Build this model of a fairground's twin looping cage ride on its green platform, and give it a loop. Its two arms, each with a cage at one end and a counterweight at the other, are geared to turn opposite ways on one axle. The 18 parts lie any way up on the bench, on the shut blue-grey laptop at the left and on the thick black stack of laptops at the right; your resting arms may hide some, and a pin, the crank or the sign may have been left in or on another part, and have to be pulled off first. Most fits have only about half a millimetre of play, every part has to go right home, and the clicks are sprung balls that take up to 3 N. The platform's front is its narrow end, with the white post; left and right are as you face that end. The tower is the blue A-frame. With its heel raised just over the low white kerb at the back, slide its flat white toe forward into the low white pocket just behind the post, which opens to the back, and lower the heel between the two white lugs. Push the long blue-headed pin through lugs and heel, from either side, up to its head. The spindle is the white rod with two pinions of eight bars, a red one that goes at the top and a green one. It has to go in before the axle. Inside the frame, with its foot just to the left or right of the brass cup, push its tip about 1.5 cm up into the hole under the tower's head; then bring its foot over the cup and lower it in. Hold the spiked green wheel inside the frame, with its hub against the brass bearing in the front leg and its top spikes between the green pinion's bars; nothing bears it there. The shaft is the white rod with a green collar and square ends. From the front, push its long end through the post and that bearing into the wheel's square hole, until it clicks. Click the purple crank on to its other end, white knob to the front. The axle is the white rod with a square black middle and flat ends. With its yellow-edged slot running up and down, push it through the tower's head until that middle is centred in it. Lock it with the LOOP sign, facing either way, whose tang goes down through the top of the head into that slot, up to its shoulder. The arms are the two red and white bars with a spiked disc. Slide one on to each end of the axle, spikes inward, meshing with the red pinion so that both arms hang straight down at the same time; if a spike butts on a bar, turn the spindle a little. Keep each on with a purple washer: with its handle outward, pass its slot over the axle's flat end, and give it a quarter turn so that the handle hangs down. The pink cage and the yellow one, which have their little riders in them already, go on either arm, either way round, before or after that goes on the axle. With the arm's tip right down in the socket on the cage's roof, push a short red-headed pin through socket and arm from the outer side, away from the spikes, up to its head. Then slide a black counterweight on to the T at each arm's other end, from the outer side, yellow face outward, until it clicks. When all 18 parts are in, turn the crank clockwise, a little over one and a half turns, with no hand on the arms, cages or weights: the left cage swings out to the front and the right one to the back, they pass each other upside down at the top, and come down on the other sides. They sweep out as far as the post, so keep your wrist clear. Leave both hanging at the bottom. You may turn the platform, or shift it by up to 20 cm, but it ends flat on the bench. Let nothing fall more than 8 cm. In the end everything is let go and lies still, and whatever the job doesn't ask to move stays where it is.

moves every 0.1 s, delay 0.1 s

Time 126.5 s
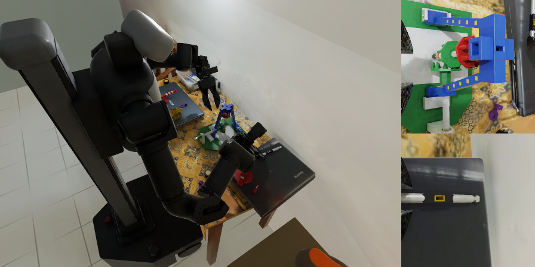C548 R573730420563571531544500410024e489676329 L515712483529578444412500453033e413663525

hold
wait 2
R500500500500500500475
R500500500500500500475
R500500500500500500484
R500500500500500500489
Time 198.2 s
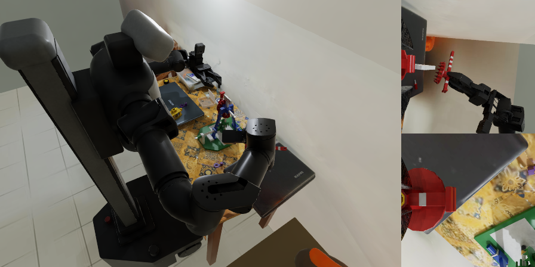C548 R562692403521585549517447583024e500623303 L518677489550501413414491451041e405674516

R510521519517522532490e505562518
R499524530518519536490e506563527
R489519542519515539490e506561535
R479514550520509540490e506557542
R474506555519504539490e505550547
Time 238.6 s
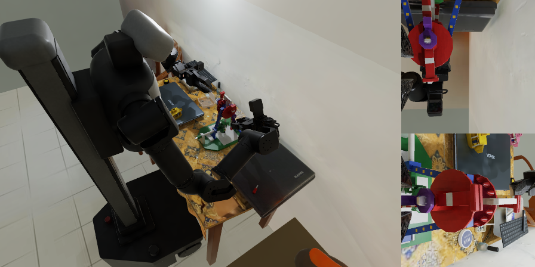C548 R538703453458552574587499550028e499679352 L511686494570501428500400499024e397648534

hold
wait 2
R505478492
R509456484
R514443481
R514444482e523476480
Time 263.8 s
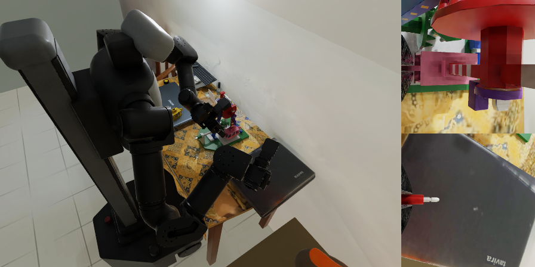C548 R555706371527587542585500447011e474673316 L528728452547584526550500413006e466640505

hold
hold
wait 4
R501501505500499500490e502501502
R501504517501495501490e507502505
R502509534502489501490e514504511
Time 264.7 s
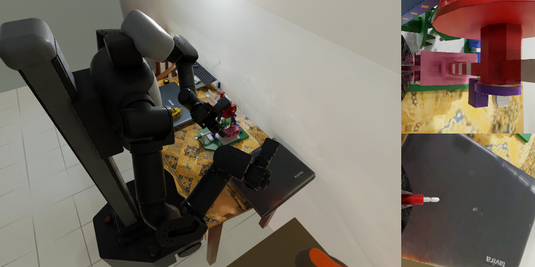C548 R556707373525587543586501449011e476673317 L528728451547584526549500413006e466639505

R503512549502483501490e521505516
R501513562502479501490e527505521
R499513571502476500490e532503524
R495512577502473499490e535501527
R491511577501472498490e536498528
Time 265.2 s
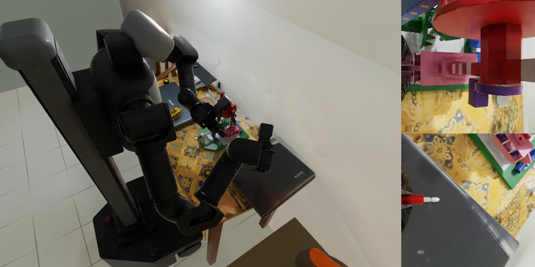C548 R555713405506585552599502486011e488674327 L528728451547584526549500413006e466639505

R488510574500472497490e537494529
R486509567499473497490e536490528
R486508557499474496490e534488526
R487508546498477495490e530486523
R489509535497480496490e526485520
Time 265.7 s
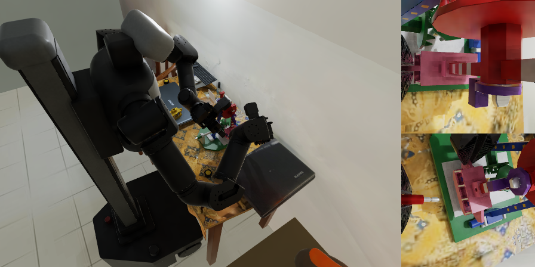C548 R547718436486586549594496533011e504671339 L528728451547584526549500413006e466639505

R492507526497484497490e522486517
R496505517498489497490e516489512
R498503510499493498490e509493507
R500502503e504497503
hold
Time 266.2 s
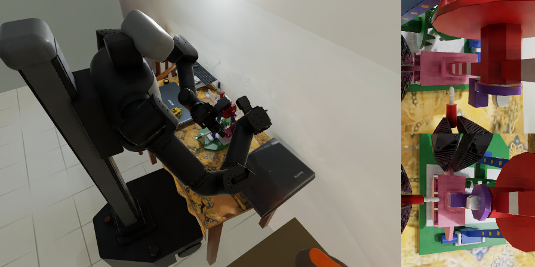C548 R544721444481588544587494550011e511666345 L528728451547584526549500413006e466639505

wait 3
R500500502
R499500504
R498500505
R498500504
R498500504
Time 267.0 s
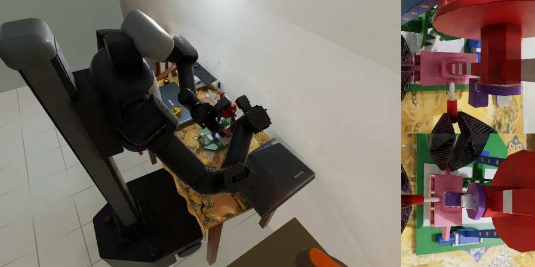C548 R544721446480588544587494550011e512666346 L528728451547584526549500413006e466639505

R499499504501501500490
R499499504
R498500504
R497500505
R497500505
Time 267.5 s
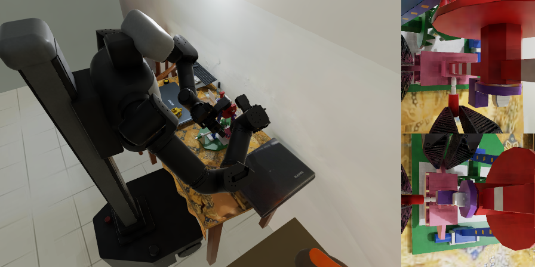C548 R543721447481587545587494549011e511667347 L528728451547584526549500413006e466639505

R497499504
R497499505
R497500505
R497499505
R497499505
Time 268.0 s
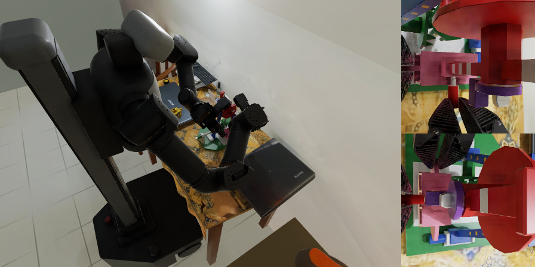C548 R542721449481587545587494549011e511667349 L527728451547584526549500413006e466639505

R497499505
R497499504
R498499504
R497499505
R497499505
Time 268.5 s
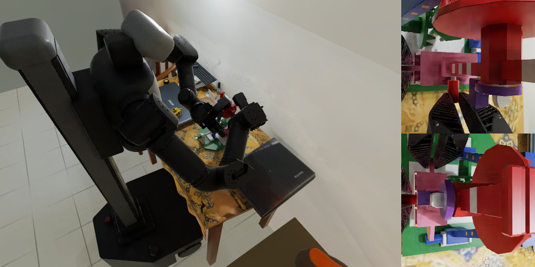C548 R541721451481587545587494549011e511667350 L527728451547584526549500413006e466639505

R497499505
R498499503
R498499502
R498499502
R498499502
R498499502
R498499502
R498499502
R498499502
R499499502500499500519 L500500500500500500514
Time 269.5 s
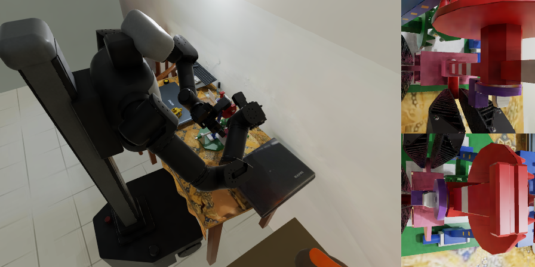C548 R541721452481588544587494548011e511668351 L527728452547584527549500413006e466639505

R499499502500499500519 L501500500500500500514
R500500500500500500516 L500500500500500500511
R502502497500501500507 L499501501500500500505
R502502497
R503502496 L499502501
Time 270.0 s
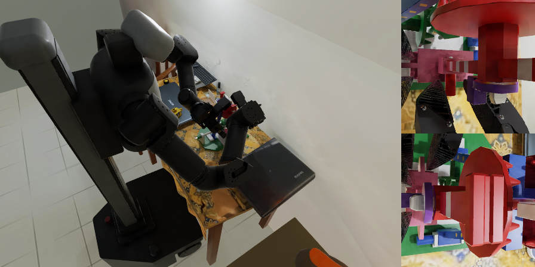C548 R539721453481587545587494550029e512667351 L528728451548584526549499413018e466638505

R503501497 L498502502
R503501497 L498502502
R505478492 L487482496
R507456487 L476462490
R513442487 L474451484
R512442487 L474450485e510467498
R509465492 L484471491e508474496
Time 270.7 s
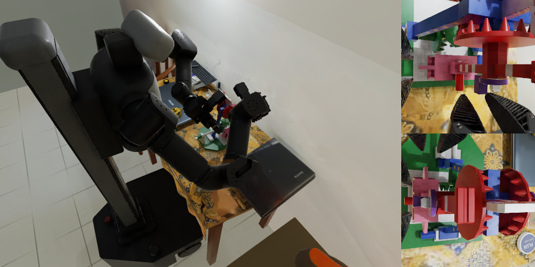C548 R541701448480587545587495550029e515663349 L518711446547585526550499414018e467633506

R506488497 L495490497
R502501497 L497503503
R502501497 L498502502
R502502497 L498501501
R502502497 L499501501
R502501498
R502501498
R502501498
R502501498
R502501498
R501501499
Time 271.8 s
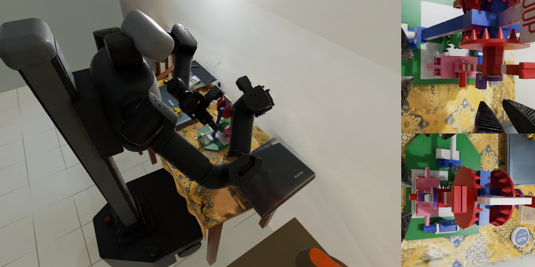C548 R542698448481587545587494549029e517660348 L517708445547584526549499413018e469628506

hold
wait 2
R499506497500503505500e497503499
R495520489502508516500e489513494
R492535481506514529500e478523487
R491542474508519535500e471527483
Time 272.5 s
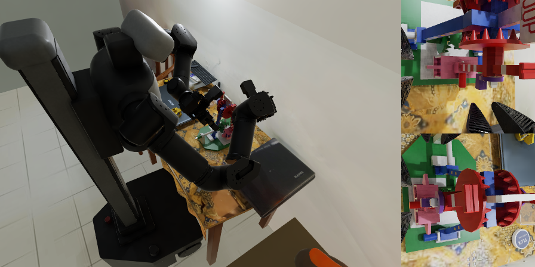C548 R540704444467580551590511541029e514663346 L517708445547584526549499413018e469628506

R493537473507520533500e470524483
R496525480505515522500e479516488
R499511491503507509500e490507494
R500502498
hold
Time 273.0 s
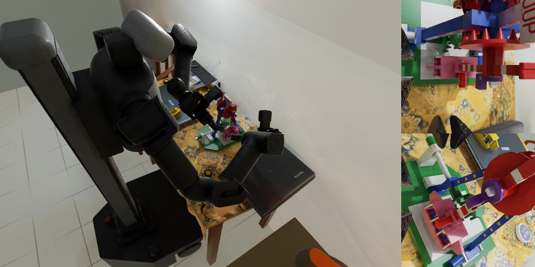C548 R538715437455562564589539525029e505671341 L517708445547584526549499413018e468629506

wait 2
L501500497498500500500e499502502
L504501490493501498500e493510508
L508500482486503495500e484520517
L509498479480503492500e474528525
L511491480476502489500e464534529
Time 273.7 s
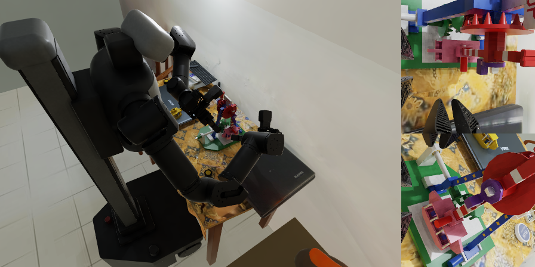C548 R538715437455562564589539525029e505671341 L520707438555583509545480413018e462635511

L512485486474502486500e455536531
L513478496475501484500e446536531
L510474508478499482500e440533528
L506470518482498481500e437527524
L499471525487499482500e436519521
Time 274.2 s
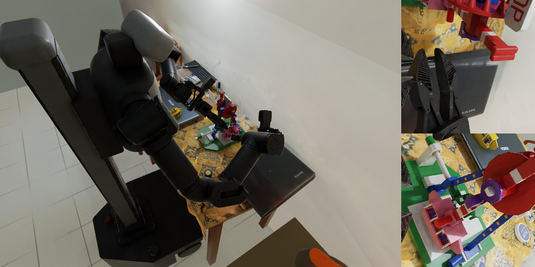C548 R538715437455562564589539525029e505671341 L527694436578558476527435429018e437650525

L495472528491499482500e438511517
L491476527494500484500e445505513
L487482522497501488500e453500510
L488486518499500491500e465497507
L492491511500500495500e480497504
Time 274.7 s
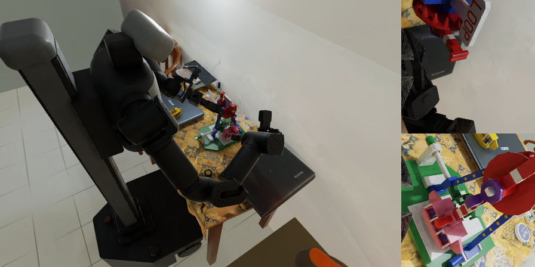C548 R538715437455562564589539525029e505671341 L523682447590532471506424436018e414654531

L496497505e491498502
L500498502
hold
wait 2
L500499504501500498500e496499501
L499498517504499495500e486495503
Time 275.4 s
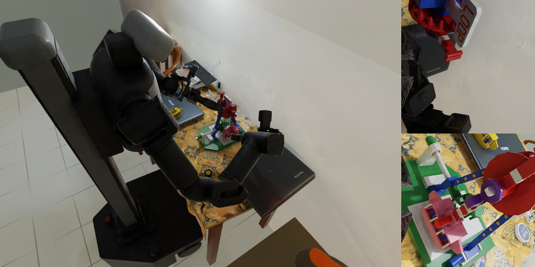C548 R538715437455562564589539525029e505671341 L523681448591531471505424435018e408652532

L497500534509499491500e473488506
L492502547514500488500e462480508
L483508553520503488500e454472508
L471515553525507489500e450463506
L458523549529512492500e451454504
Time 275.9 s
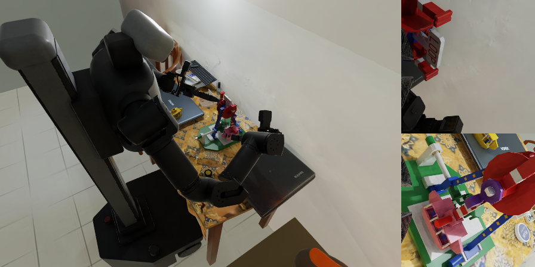C548 R538715437455562564589539525029e505671341 L516681468594517471484446417018e392640535

L445535543532517498500e455446501
L433545539534521504500e462441497
L422551537533524509500e471439494
L416551537530525514500e481439492
L415546537526524517500e490444491
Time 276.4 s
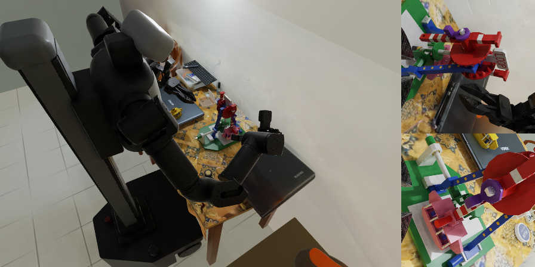C548 R538715437455562564589539525029e505671341 L480703485574545450447493415018e374615534

L423536536521520517500e496453491
L438526531516515515500e500464493
L462514520510509510500e502478495
L485504509504503504500e501491498
L497500502
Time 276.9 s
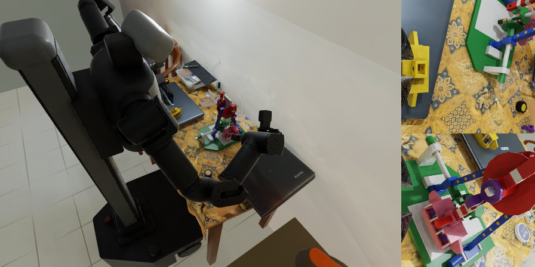C548 R538715437455562564589539525029e505671341 L455714496550570449430499429018e373598531

hold
hold
hold
L500502498500501500521
L501504497500500499521
L503505496500500499516
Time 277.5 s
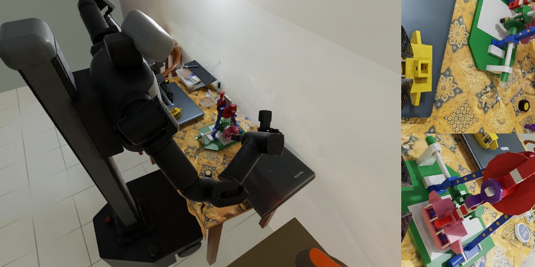C548 R538715437455562564589539525029e505671341 L455714496550570450429499429033e373599531

L502505496500500500507
L503505496500500500496
L505505495
L505505495
L504505495
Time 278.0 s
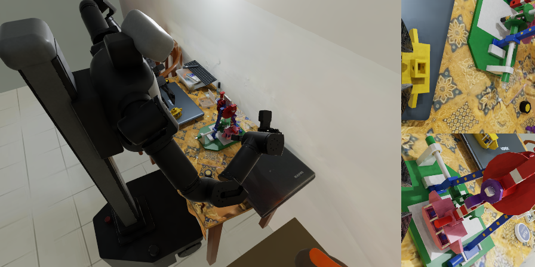C548 R538715437455562564589539525029e505671341 L456717495550570450430499429035e373602532

L503505496
L503504496
L504503497
L503503497
L503503497
